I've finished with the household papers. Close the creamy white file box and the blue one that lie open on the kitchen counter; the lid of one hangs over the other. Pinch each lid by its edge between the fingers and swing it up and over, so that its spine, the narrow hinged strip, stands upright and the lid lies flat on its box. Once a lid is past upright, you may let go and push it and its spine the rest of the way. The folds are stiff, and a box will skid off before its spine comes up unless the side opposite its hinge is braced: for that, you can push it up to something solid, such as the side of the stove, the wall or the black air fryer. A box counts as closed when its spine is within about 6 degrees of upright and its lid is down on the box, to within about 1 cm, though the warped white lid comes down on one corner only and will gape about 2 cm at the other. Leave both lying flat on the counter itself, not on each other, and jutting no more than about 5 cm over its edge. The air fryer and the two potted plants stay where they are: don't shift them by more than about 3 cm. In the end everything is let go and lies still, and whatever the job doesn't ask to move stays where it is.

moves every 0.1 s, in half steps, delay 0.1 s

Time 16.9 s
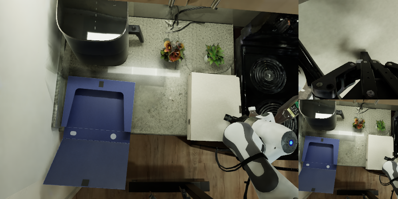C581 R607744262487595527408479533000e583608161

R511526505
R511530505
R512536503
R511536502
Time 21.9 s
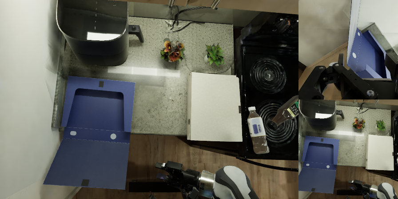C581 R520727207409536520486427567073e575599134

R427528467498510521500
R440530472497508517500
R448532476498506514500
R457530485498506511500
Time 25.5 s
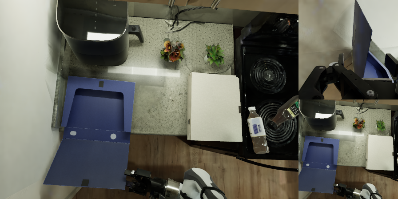C581 R488733200405517526506428569073e565606155

R479516518494500502460
R489516515494502502460
R493512515496502501460
R494510512496500501460
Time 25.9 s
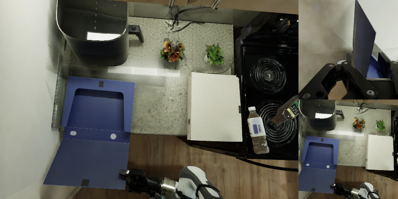C581 R485734201405517526506428570047e564607157

R494508512496500501460
R494508509496500501467
R496506505496500501477
R497504502497500500486
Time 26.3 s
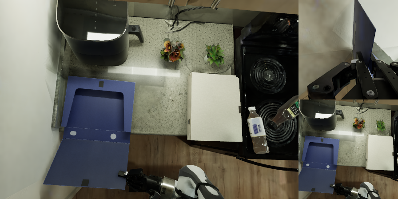C581 R484735203405517526507429570009e564608158

hold
hold
hold
hold
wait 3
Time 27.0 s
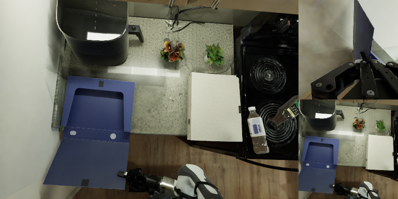C581 R484735203405517526507430571003e563608159

hold
R504488526484498502498
R507474554470498502498
R509474553472498503498
R514466567467498502498
R520464572462498503498
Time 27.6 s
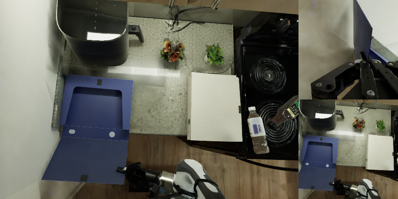C581 R483733208405519523507439579003e564607157

R520470558470498502498
R521472566465498503498
R520472572461498504498
R518478556468498504498
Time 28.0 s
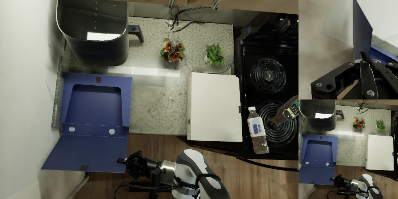C581 R484729218404522519507454589003e566607156

R519482568468498504498
R517484574464498504498
R515490561469498505498
R514492574465496506498
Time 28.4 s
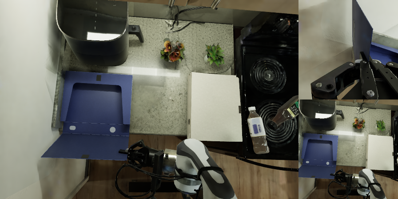C581 R486725228404525515507471595003e567607158

R513496579460496507498
R513500565467496506498
R511502573465496506498
R510508579460496507498
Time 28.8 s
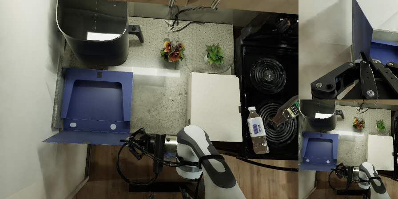C581 R487723238404526511508488599003e567609162

R510508565466494507498
R511510573464494509498
R512514578460494509498
R513514562467494509498
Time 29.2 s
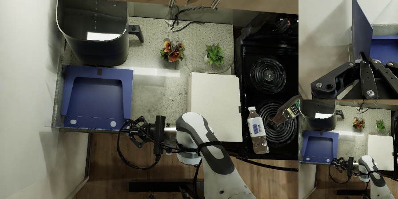C581 R487723249404527506508506599003e568613169

R513518569463492510498
R514522574458492511498
R513520559465492510498
R514528567463492510498
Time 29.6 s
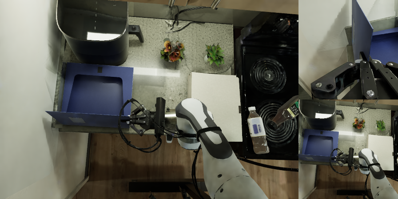C581 R487724260404527502508524597003e568620177

R513534569458492511498
R513530555467490509498
R513534565464490509498
R513538572460490509498
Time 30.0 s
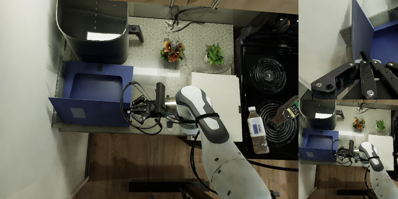C581 R488726269403525497508542590003e568628185

R514532557467492509498
R513536559464492509498
R515536561460492509498
R516522570459492508498
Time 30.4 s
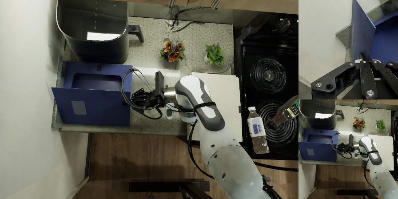C581 R488730278403522492507559581003e568638192

R515508575461492508498
R516488573477492506498
R515472568490494507498
R515466565501494504498
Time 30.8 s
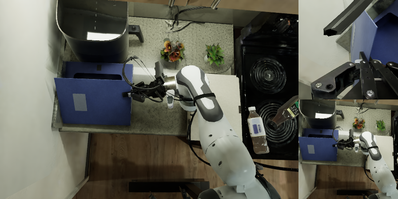C581 R488729287403519487505573568003e569648197

R515466568506496505497
R514472567511498505497
R516486560511498505497
R516500550511496505497
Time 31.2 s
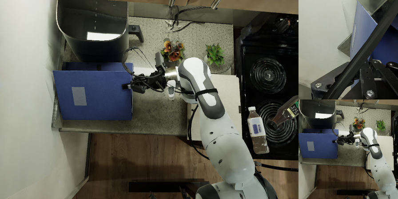C581 R488722294403518487504574567004e569652199

R517512534508496504497
R519518526505496504497
R518520521504494502497
R518520521504494502497
